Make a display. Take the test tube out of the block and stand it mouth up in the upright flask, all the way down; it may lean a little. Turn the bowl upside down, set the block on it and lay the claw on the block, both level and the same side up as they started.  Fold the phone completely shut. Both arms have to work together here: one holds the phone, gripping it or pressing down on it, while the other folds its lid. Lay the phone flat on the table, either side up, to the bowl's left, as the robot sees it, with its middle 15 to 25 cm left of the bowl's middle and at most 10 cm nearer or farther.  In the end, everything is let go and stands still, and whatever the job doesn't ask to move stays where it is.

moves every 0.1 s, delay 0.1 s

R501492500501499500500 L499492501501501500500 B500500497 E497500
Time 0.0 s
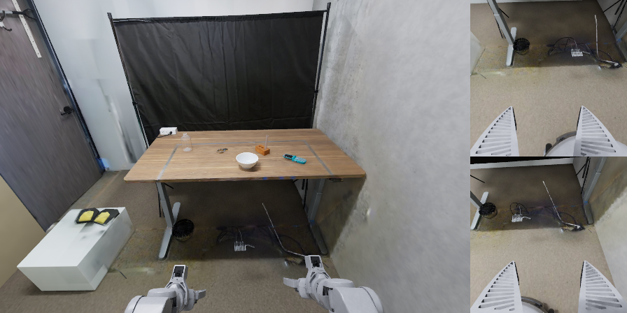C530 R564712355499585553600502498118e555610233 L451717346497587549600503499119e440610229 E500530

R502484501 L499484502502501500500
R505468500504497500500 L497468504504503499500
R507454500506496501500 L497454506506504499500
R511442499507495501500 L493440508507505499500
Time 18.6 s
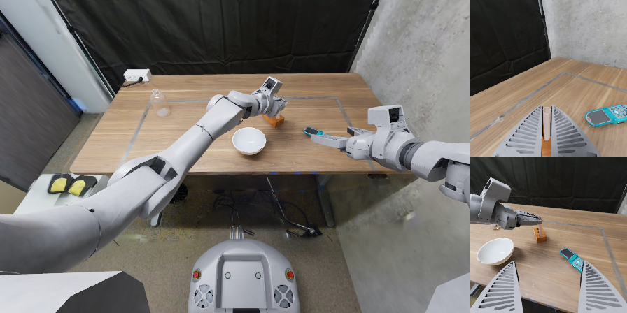C554 R575615362481558579597500523118e581600228 L550631424558546567571513430014e445579302 E500553

L500493499500500500506
L499485498
L498478497
L494469497
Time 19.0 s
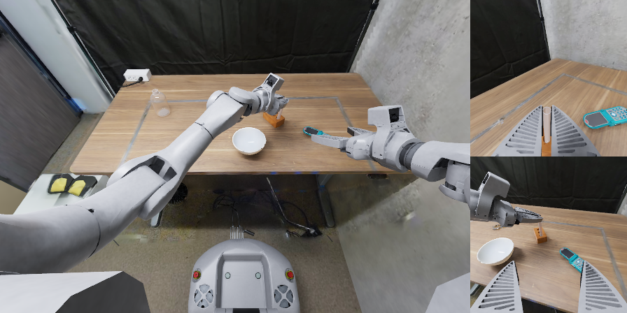C554 R575615362481558579597500523118e581600228 L550626423558546567570514430014e445579302 E500553

L490464497499498499500
L476463501499496499500
L465465505499495499500
L448471509498493500500
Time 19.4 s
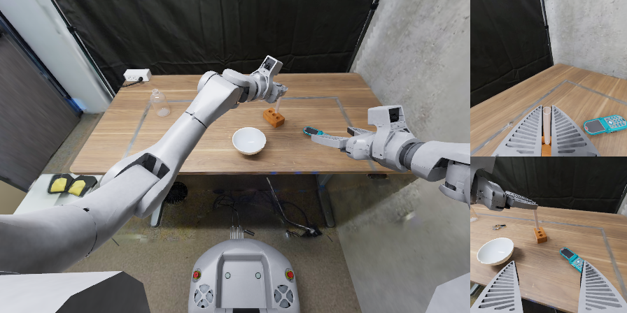C554 R575615362481558579597500523118e581600228 L546613422557546568572513432014e442579302 E500553

L437475511498491499500
L432480513498490499500
L431486512497490500500
L430488513497491500500
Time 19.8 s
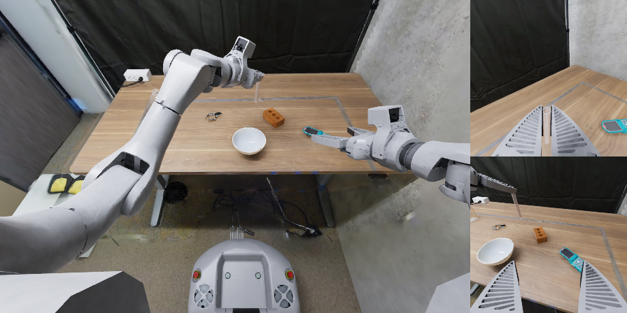C554 R575615362481558579597500523118e581600228 L518601428548547574581510442014e432579300 E500553

L429489514498491499500
L428489514498490499500
L430491513498490499500
L431490513498490499500
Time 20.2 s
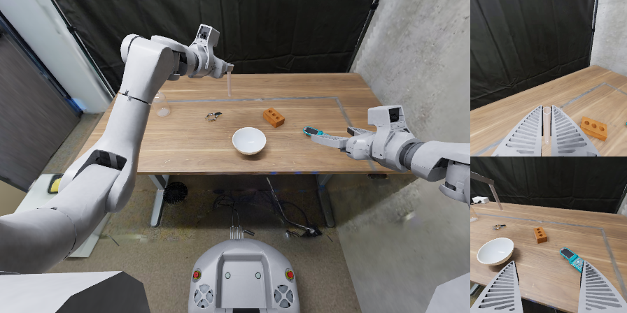C554 R575615362481558579597500523118e581600228 L489596434537548579588508454014e423577298 E500553

L430489514498490499500
L429491514498490499500
L428493515498490499500
L428495515497491499500
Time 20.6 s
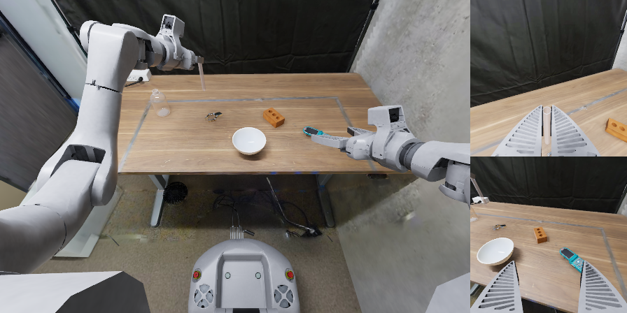C554 R575615362481558579597500523118e581600228 L460592440526550583594505467014e415573297 E500553

L427495515497490499500
L428494515498490499500
L432496514499491499500
L435498514499491499500
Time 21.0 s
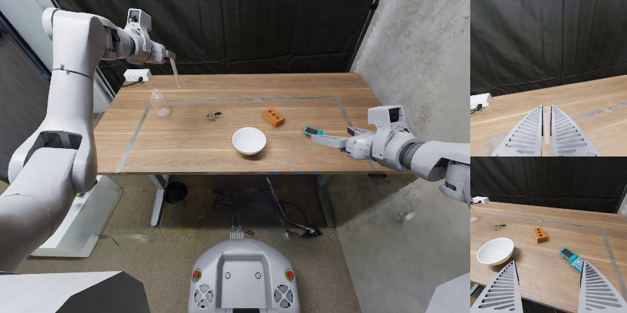C554 R575615362481558579597500523118e581600228 L436591445517553583597503478014e409567298 E500553

L438500513499491500500
L447501511499492500500
L455502508500494499500
L469501506500496499500
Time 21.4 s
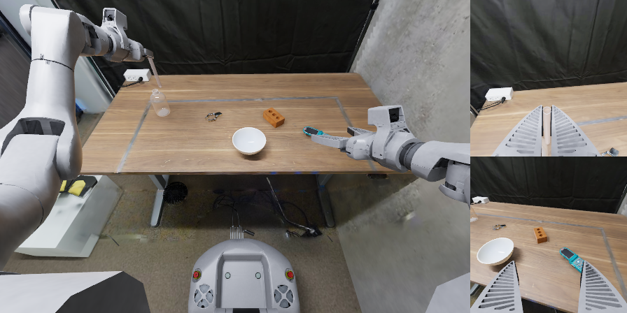C554 R575615362481558579597500523118e581600228 L410593450507555584600502490014e405560300 E500553

L478501503500497500500
L490498502
L496499500
L498499500
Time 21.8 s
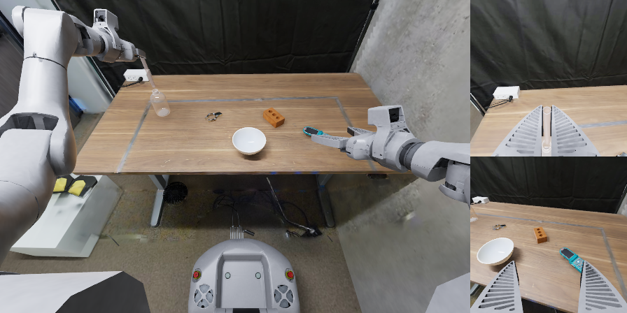C554 R575615362481558579597500523118e581600228 L403593452505555584600501493014e404558300 E500553

L498499500e497496499
L498499500e497496499
L496499500
hold
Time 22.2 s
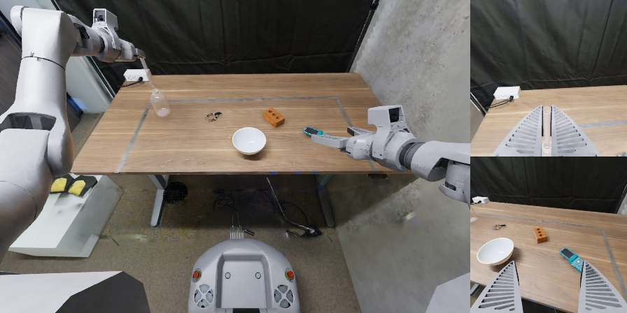C554 R575615362481558579597500523118e581600228 L403593452504555584600502494014e403557300 E500553

hold
hold
hold
hold
hold
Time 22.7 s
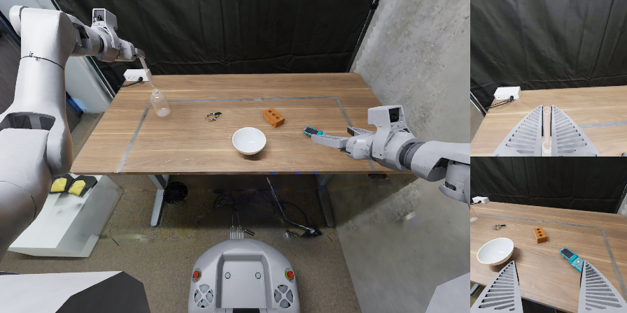C554 R575615362481558579597500523118e581600228 L402593452504554584600502494014e403557300 E500553

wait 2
L501501500
L501503500
L501504499
L501509499
L501511499
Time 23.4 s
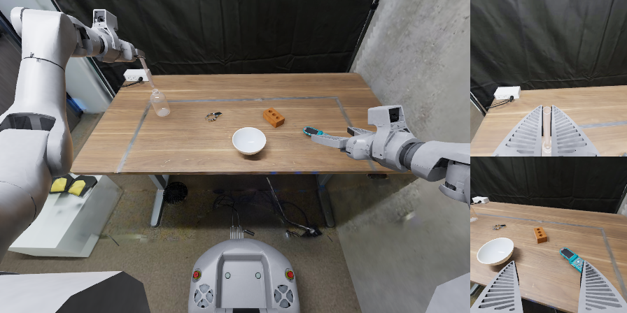C554 R575615362481558579597500523118e581600228 L402594452504554584600502494014e403557299 E500553

L501516499
L501520499
L500527499
L500532499
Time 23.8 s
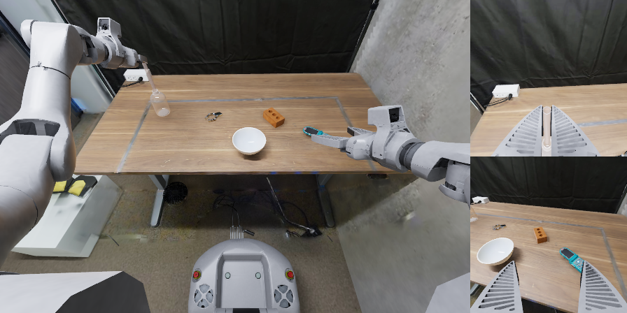C554 R575615362481558579597500523118e581600228 L403598452505554584600502493014e404559299 E500553

L499540499
L499545499
L501545498
L502542498
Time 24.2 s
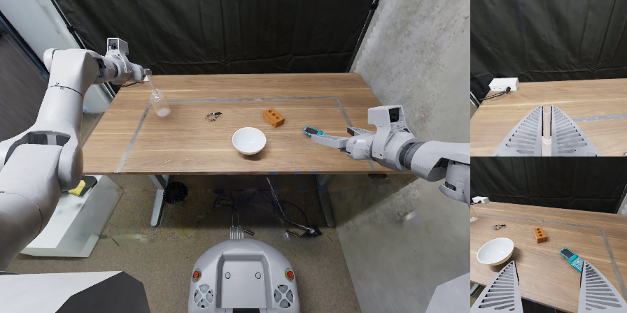C554 R575615362481558579597500523118e581600228 L402614452504554584600501494014e405564297 E500553

L501534498
L501527498
L501517499
L502511499
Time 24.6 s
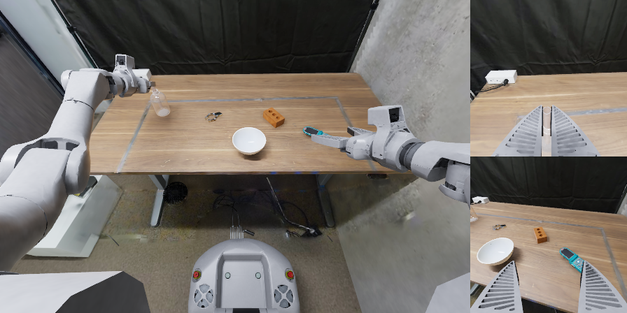C554 R575615362481558579597500523118e581600228 L402626452504554584600501494014e407566297 E500553

L502505499
L502503499
L501502499
L501502499
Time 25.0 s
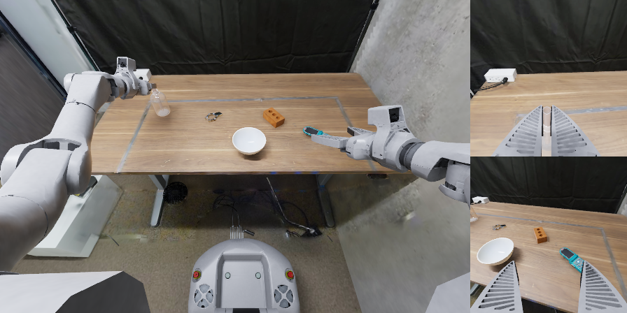C554 R575615362481558579597500523118e581600228 L402627452504554584600501494014e407566297 E500553

L501502499
L501502499
hold
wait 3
R496502502499500501500 L500500500499500500540
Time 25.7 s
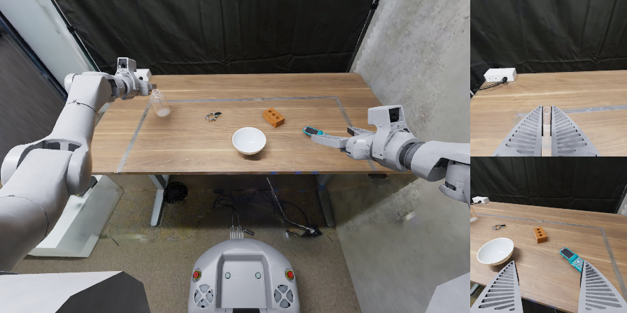C554 R575615362481558579597500523118e581600228 L403628452504554584600502494014e408566297 E500553

R492505504497500502500 L500500500499500500540
R489505507497501502500 L500499500500500500524
R489504508497501502500 L500500500500500500505
R483508512494501504478 L499499498
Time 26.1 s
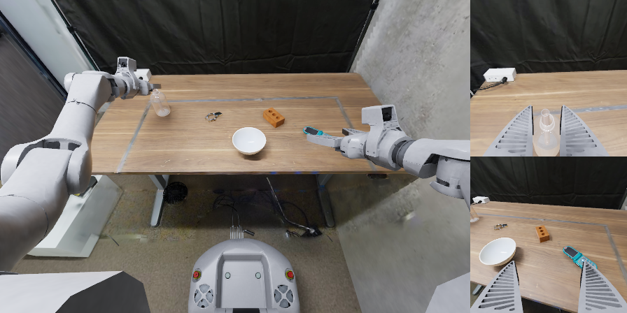C554 R571617364480560577597504522118e583600232 L403628452505555584600502494053e407566297 E500553

R481512517492503505478e528492534 L499497496
R467520524489504508469e514497549 L498494489
R457525530487504510479e495501559 L498490483
R450530534484505512465e477504564 L502489468499501500505
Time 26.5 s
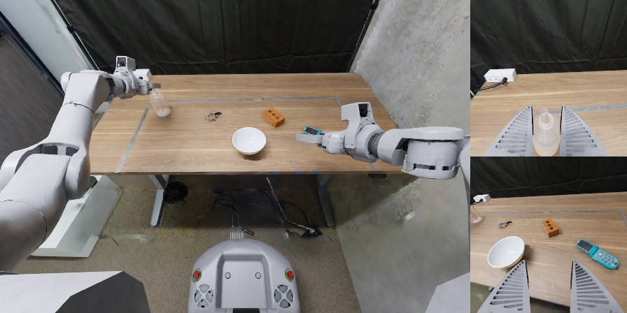C554 R559625368476568569597516519077e589599243 L403625449505554584600502493053e406568294 E500553

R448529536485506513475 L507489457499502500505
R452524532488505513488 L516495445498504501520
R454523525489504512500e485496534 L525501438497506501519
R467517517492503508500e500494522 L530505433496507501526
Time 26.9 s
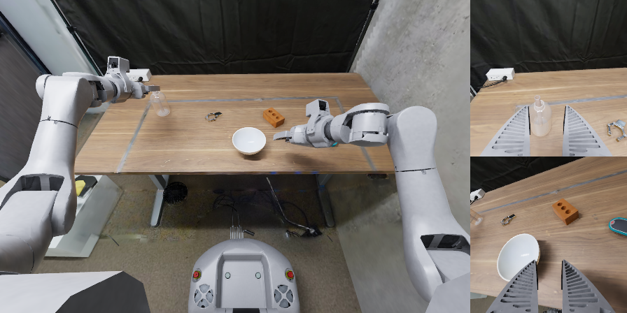C554 R538640378467577555593536507045e579600263 L408619432508555583599501489069e401576279 E500553

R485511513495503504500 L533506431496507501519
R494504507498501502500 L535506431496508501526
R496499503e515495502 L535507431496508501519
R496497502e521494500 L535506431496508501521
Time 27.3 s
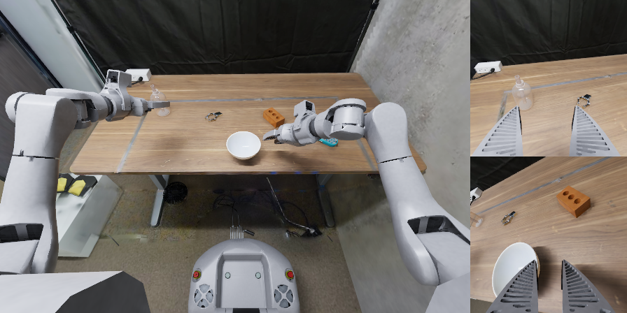C554 R532645382464578551591541501045e579599268 L419618409515558580598502480099e399582261 E500553

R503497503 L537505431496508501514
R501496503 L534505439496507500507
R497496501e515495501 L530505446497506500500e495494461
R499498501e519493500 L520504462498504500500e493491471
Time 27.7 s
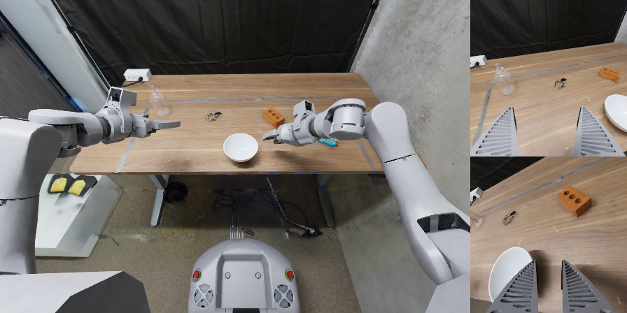C554 R531645382463578550591542502045e584597268 L434618381523561576595502469118e398584242 E500553

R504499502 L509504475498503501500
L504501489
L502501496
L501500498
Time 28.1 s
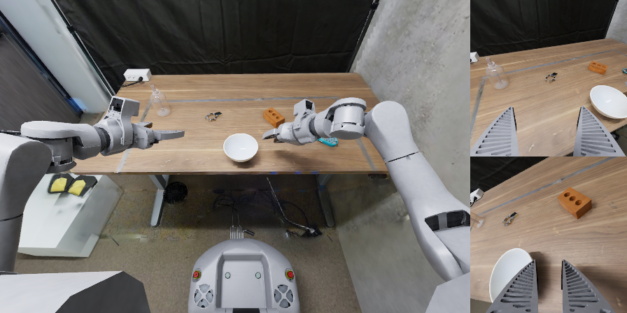C554 R531644382464578551591541502045e587596268 L438619372525563574594502466118e396582235 E500553

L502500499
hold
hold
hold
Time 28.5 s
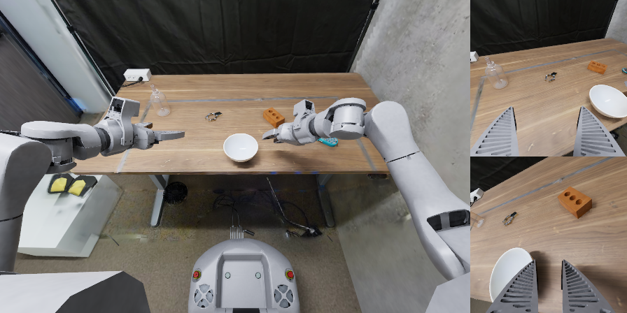C554 R531644382463578551591541502045e588596268 L438620372526563573594501466118e396582235 E500553

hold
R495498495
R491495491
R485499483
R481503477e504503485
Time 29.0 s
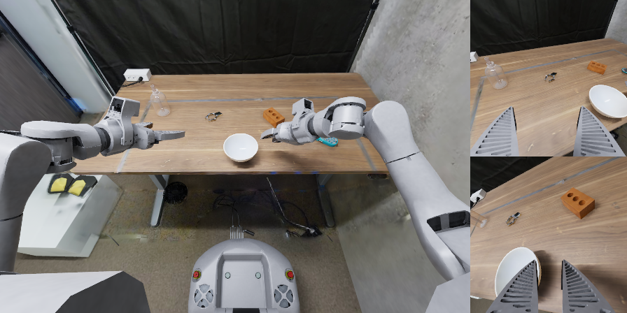C554 R528642381463577551591541502045e588596267 L439619372526563573594501466118e396582235 E500553

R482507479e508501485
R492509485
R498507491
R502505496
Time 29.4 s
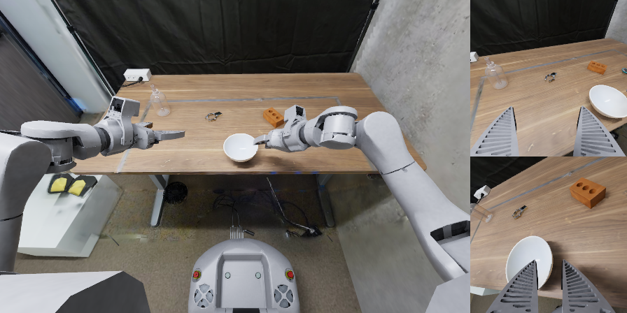C554 R521642374462577551590543503045e589597263 L439619372526563573594501466118e396582235 E500553

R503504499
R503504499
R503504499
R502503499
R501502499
